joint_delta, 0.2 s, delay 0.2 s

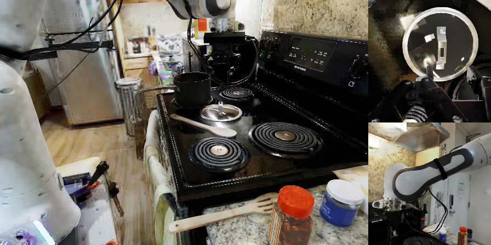R joints 16 29 5 -90 -2 118 -32, 643 239 151, -1 0 -100, -81 59 1, 50. Camera 155 -475 394, 36 82 -45, 90 -43 -6

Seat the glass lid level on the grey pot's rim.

R502542497457494589503501
